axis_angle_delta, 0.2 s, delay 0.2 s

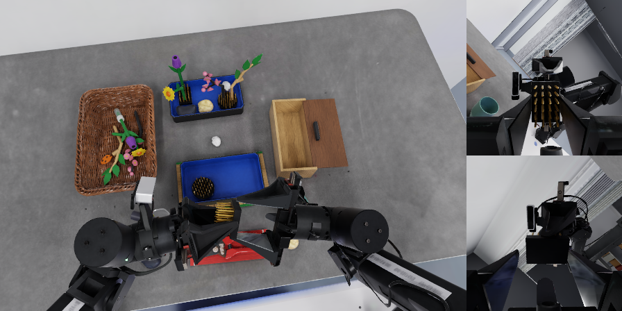R 234 -21 267, 15 97 21, -73 25 -63, 63. L 237 -5 262, 11 -99 2, -66 -6 75, 36. Camera 161 0 743, 36 -5 -93, -13 -99 0

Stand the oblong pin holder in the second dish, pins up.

right position: 0.0 -0.8 -0.3; rotation: -0.92 -0.01 -0.40 0.2; gripper: 6.4
left position: 0.0 0.0 0.3; rotation: -0.67 -0.74 0.01 0.5; gripper: 0.0
